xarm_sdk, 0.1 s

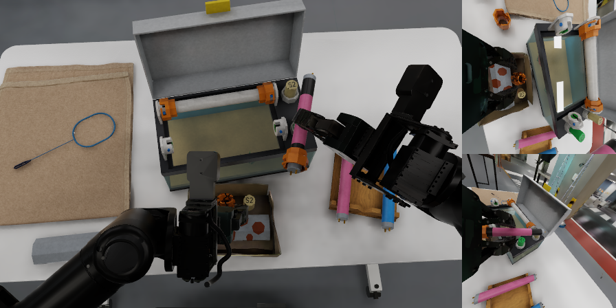R 490 -128 202, 62 38 -68, -21 -76 -61, 24. L 383 24 49, 46 -14 -88, -10 -99 11, 51. Camera 152 5 824, 41 0 -91, -2 -100 -1
right.set_servo_cartesian([489.7, -127.6, 201.8, -138.0, -23.1, -35.2])
right.set_gripper_position(214)
left.set_servo_cartesian([383.2, 23.9, 48.7, 172.9, -28.1, -2.3])
left.set_gripper_position(459)

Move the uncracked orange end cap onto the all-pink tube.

right.set_servo_cartesian([487.5, -129.2, 202.5, -136.2, -22.1, -41.8])
right.set_gripper_position(165)
left.set_servo_cartesian([382.5, 23.3, 84.9, 172.5, -29.0, -2.2])
left.set_gripper_position(465)
